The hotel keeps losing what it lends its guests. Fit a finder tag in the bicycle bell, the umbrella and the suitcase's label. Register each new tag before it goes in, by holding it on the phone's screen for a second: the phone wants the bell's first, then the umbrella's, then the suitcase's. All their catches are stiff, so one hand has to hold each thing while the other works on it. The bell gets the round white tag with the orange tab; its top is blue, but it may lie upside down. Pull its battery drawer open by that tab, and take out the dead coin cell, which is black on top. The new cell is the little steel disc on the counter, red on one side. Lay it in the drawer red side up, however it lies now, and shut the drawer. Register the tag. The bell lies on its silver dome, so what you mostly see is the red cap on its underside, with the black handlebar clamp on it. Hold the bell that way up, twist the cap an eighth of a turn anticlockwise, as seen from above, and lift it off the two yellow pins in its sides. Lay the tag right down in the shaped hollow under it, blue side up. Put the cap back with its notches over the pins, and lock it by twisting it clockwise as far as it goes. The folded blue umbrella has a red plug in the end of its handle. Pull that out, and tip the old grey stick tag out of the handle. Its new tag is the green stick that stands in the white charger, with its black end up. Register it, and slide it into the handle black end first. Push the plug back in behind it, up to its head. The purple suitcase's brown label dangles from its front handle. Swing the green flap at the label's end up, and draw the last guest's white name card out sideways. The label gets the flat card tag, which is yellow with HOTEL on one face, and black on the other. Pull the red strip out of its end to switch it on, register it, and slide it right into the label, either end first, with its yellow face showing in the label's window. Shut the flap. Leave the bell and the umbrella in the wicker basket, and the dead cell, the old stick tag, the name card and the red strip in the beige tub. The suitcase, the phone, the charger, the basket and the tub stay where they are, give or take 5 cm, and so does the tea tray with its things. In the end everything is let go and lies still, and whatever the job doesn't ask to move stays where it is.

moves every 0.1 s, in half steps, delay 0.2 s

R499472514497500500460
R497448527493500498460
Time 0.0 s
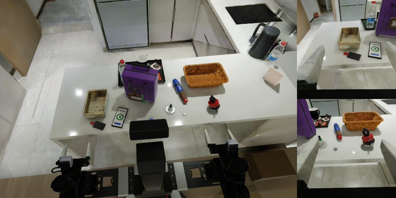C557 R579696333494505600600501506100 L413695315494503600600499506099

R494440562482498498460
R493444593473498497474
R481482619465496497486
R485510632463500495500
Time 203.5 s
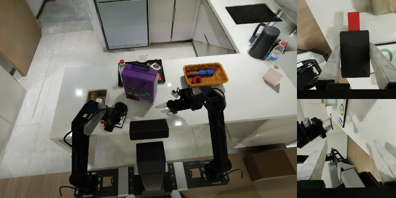C557 R511733383408539504539592503070 L435743365465588533526476593045

R514488512452522503500 L647466540538498449490
R512488511459518502500 L643474551538498449490
R511488512464516502500 L640480559538498449490
R508490509473514503500 L635488566536496451490
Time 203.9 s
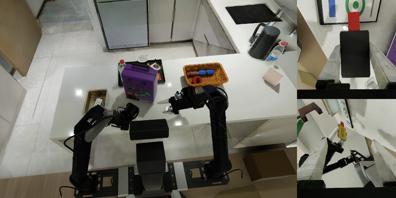C557 R513731385408539505534587463070 L464738371495584553509447585045

R507494507480510502500 L632492572536496451490
R504496504486508502500 L613494568532496458490
R504496504489506502500 L592496560526496466490
R501496504493504501500 L562492544518496478490
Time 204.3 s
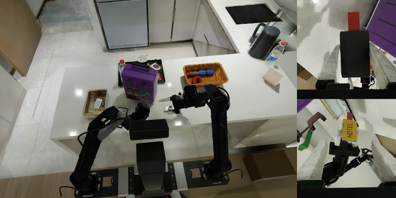C557 R515730386408538506529578445070 L489738383519568571486431571045

R501498504494502500500 L542486532513498485490
L524482521510498491490
R501498504497502500500 L516480518509498492490
R501498504 L511480512507498493490
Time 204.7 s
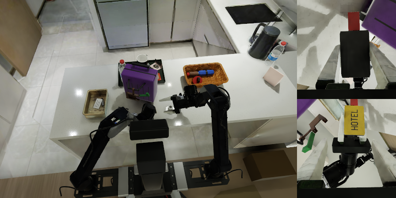C557 R515729386408538505527575440070 L500741389526559576477427564045

L508480509506498495490
L505482506
L505480506
L505480506
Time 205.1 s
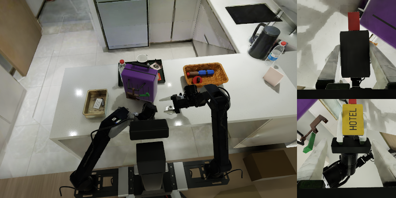C557 R515729387408538506527575439070 L501740390527557578475426563045

L504480507
L504484504
L503490503
L503492503
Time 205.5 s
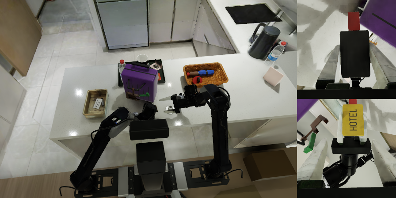C557 R515729387408538506527575439070 L501740390527557578474426563045

L500494503
L499496501
hold
hold
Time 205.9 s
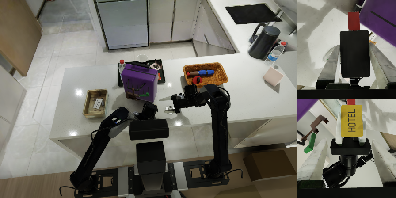C557 R515729387408538506527574439070 L502739391528556578474426562046

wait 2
R480516496500502500500
R462532494499504499500
R457534488
R461528487
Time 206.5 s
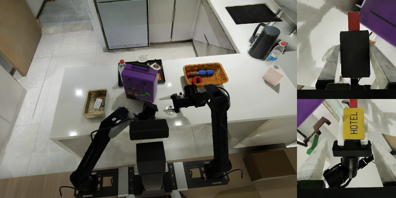C557 R514729388408538509525575439070 L502738391528556578474426562046

R476514497
R485506498
R490504498
R493502498
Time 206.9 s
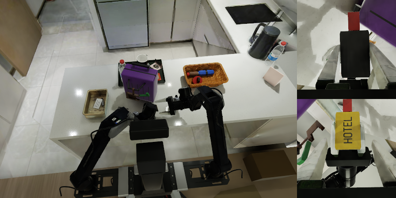C557 R508734387408539508526574437070 L502738391528556578474426562046

R494502497
R494502497
R494502497
R494502497
R496502498
hold
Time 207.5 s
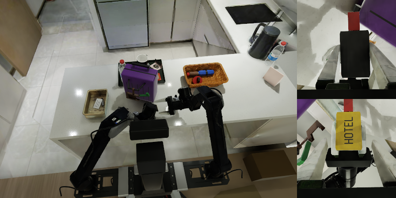C557 R508734387408539508526574438070 L502738391528556578474426562046

hold
R500500500500500500460
R500500500500500500460
R500500500500500500460
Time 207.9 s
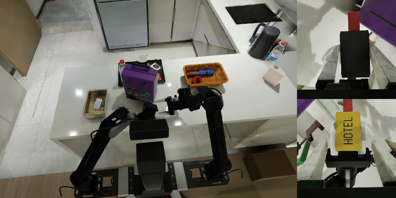C557 R507734387408539507526574438063 L502738391528556578474426562046

R500500500500500500460
R500500500500500500460
R500500500500500500460
hold
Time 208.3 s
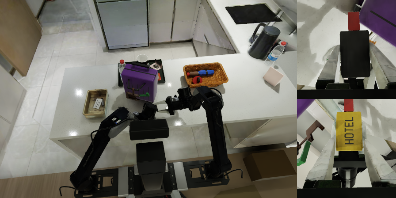C557 R507734387408538508526574438045 L502738391528556578474426562046

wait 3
L500500500500500500519
L500500500500500500519
L500500500500500500516
hold
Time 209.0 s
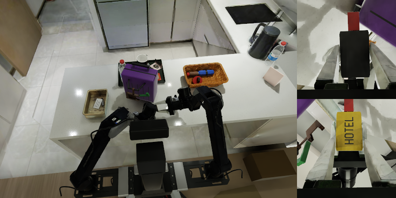C557 R507734387408538508526574438045 L502738391528556578474426562055

hold
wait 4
R514496495506498500490 L493484477
R529492490510496502490 L484468455
R530498476527490503490 L472468458511518512500
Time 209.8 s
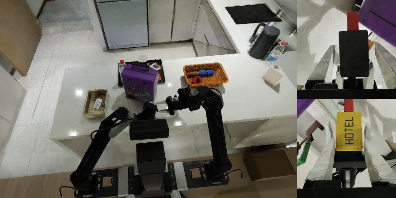C557 R507734387408538508526575439045 L501738390528556578474426562064

R526508469542484502490 L467480470520536522500
R516516455556474503490 L449500479530556533500
R512518451566468505490 L437508484538570542500
R502522452570468506490 L427512485540572544500
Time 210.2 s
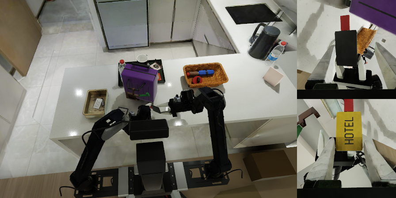C557 R511734382407535507531588463045 L498731383538550578495417555064

R492522456570468506490 L428506487540572544500
R479520465572466505490 L431502490542574543500
R466518471572464505490 L432502491542574543500
R454518479575466505490 L431504490540572544500
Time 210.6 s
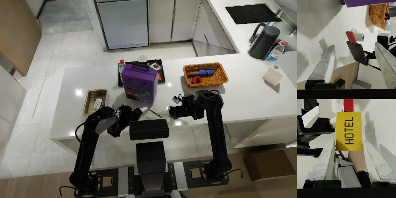C557 R511737374405530502529593522045 L487733380565545562546413515064

R447518489575466505490 L434504490540572544500
R435518497575466505490 L437496495540574542500
R426518502575466505490 L437494495539574543500
R419518506569466505490 L435496497539574546500
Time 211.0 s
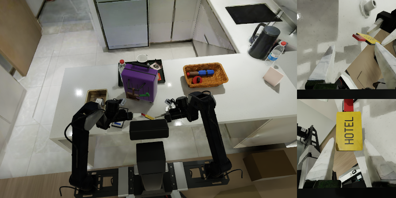C557 R502741371404528494515566573045 L475734375578553534563437455064

R417516510565468503490 L438498494539576546500
R431510514549476504490 L445498496533566540500
R444506513535484503490 L455498498527552532500
R464504511524490503490 L470502497516534521500
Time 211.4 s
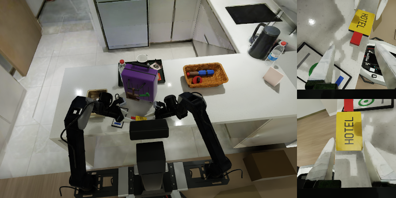C557 R487745372406530487494523597045 L462734373570570511537477410064

R476502506515492502490 L482504498506520513500
R487502504508496500490 L487504501505512509500
R491502502507498499490 L493504501503506506500
R496502501 L496504501
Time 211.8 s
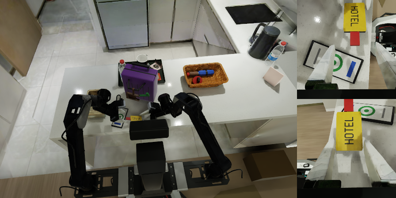C557 R480745374406531485487508599045 L457734372562579504517492402064

hold
hold
hold
L511522498500502497476
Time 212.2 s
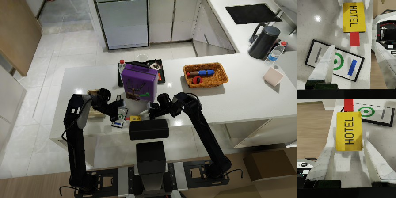C557 R479745374406532485486506599045 L457734372560580504516493401064

L524540494500502494476
L525544491497502497488
L522536488
L516520497
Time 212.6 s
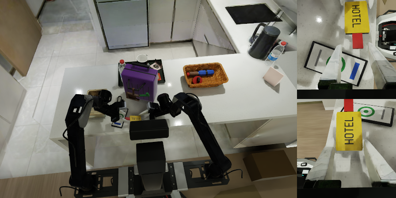C557 R479745374406532485486506599045 L458738372561579505515494401041

L511514498
L507508496
L504504496
L503502494
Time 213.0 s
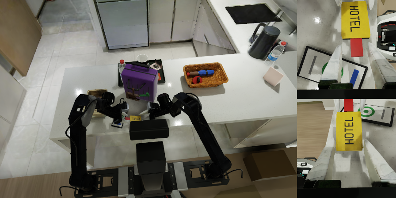C557 R479745374406532485486505599045 L461742372562579504515493401041

L504502496
L504502496
L503500497
hold
hold
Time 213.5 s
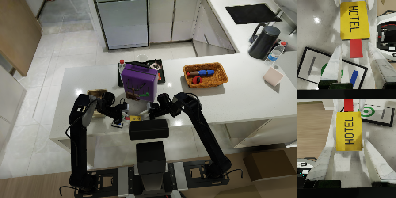C557 R479745374406532485486505599045 L461742372562579503514493401041

L500500497500500500460
L501500499500500500460
L500500500500500500475
L501498501503500500484
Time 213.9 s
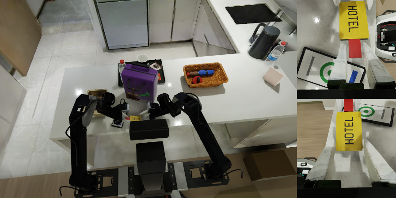C557 R479745374406532485486505599045 L461742371562579503514493401021

L501498501503500500484
L500500500500500500484
hold
hold
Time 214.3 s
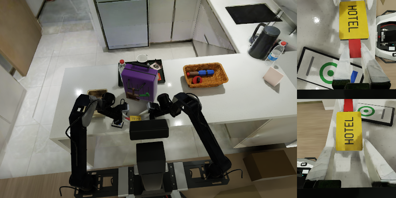C557 R479746374406532485486506599045 L461743371561579503515493401017

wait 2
L479490498
L456480496
L448480496
R505502506 L452480503501496499490
R504504504 L469486504
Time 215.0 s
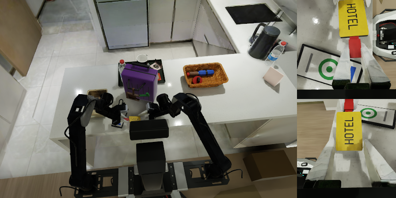C557 R478745373406532484485505599045 L458741370562578502513492401017

L481492503
L491494502
L494496503
L496496504
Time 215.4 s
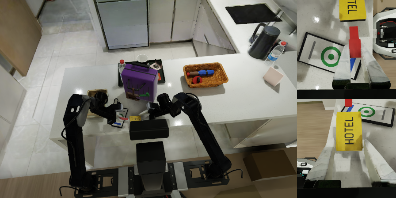C557 R479746374406532485486505599045 L452739370562579503514493401017

L496496504
L496496504
L496498501
hold
hold
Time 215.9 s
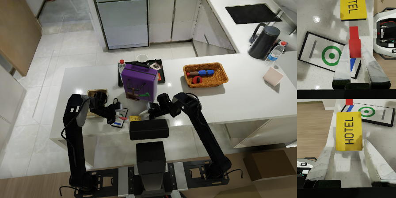C557 R479746374406532485486505599045 L452739371562578503514493401017

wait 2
R489496488499506496490 L491474502501498501490
R476492476500512492490 L484450503
R454488461502516485490 L460442539508486506490
R438486456504520478490 L437450571514474512490
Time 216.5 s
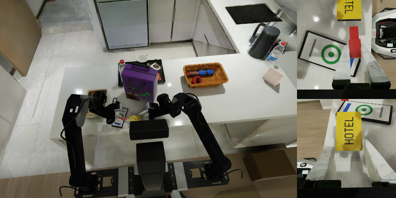C557 R478746374407534489491506599045 L451736370562579503514492401017

R429482475504522475490 L409468593518462516490
R427480496503524476490 L396476602519458518490
R426482529504524478490 L383492600520456517490
R426484546502522479490 L379504596520456517490
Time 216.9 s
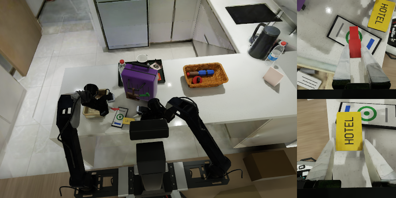C557 R467745370414550505509505599045 L437728383552583521533503406017

R438484551502518485490 L386528574516458515490
R450490543503512489490 L398538560514464512490
R469502528502506493490 L438560532507478507490
R481510515500504497490 L470582514501490504490
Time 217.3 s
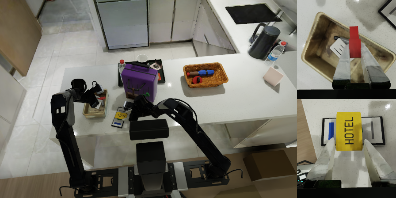C557 R455743378424562519525501597045 L415728401533583546558521421017

R493516504 L494576500
R497516497 L502560493
R497510497 L502534496
R499506499 L501520499
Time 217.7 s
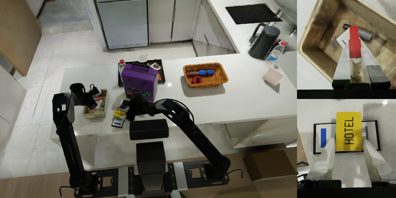C557 R452745382426564521528500596045 L408740404527582550563524426017

R499504499 L503512500
L501508499
L501508499
L501508499
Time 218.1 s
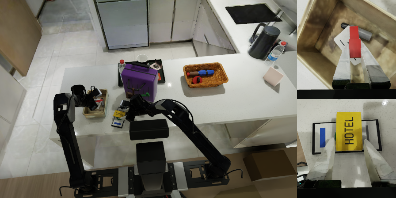C557 R452746382426564521528500596045 L408742404527582550563524426017

L501508499
L501508499
L501506499
hold
hold
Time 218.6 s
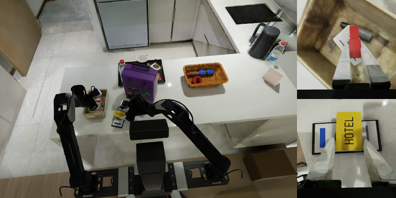C557 R452746382426564521528500596045 L408743404527582550563524426017

hold
R499510496
R499522493501500501490
R502530490
R503532492
R503522494
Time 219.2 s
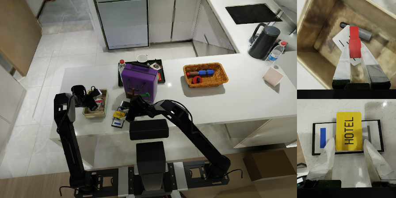C557 R452748381425563522527500596045 L408743404527582550563524426017

R500512497
R501508499
R501506499
R503506497
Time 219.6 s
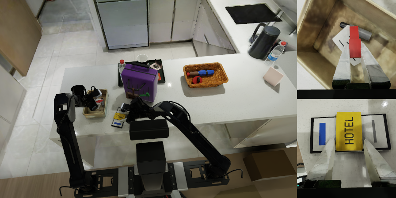C557 R452751380425562522527500596045 L408743404527582550563524426017

R501506499
R501506499
R501504499
R501504499
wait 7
L500500500500500500540
L500500500500500500540
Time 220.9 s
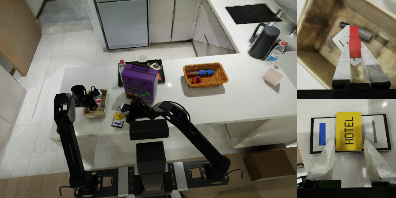C557 R452751380425562522528499596045 L408743404527582550563524426017

L500500500500500500540
L500500500500500500539
L500500500500500500525
L500500500500500500511
